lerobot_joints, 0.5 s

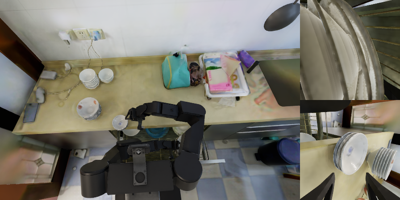R joints -68 21 67 -114 27 62 -19, 339 75 96, -6 74 -67, -6 67 74, 48. L joints 27 9 -93 57 -68 -9 12, 201 -286 -262, -5 -84 -53, 5 53 -85, 72. Camera -11 -49 1021, 46 -2 -89, -7 -100 -1
{"right_j1.pos": -68.3, "right_j2.pos": 21.5, "right_j3.pos": 66.5, "right_j4.pos": -113.6, "right_j5.pos": 27.5, "right_j6.pos": 62.3, "right_j7.pos": -19.2, "right_grip.pos": 48, "left_j1.pos": 27.1, "left_j2.pos": 9.1, "left_j3.pos": -92.5, "left_j4.pos": 56.7, "left_j5.pos": -68.3, "left_j6.pos": -8.6, "left_j7.pos": 12.2, "left_grip.pos": 72}

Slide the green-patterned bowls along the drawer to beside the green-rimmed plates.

{"right_j1.pos": -68.3, "right_j2.pos": 21.5, "right_j3.pos": 66.5, "right_j4.pos": -113.6, "right_j5.pos": 27.5, "right_j6.pos": 62.3, "right_j7.pos": -19.2, "right_grip.pos": 48, "left_j1.pos": 26.4, "left_j2.pos": 11.3, "left_j3.pos": -92.7, "left_j4.pos": 54.4, "left_j5.pos": -68.2, "left_j6.pos": -7.8, "left_j7.pos": 12.7, "left_grip.pos": 71}
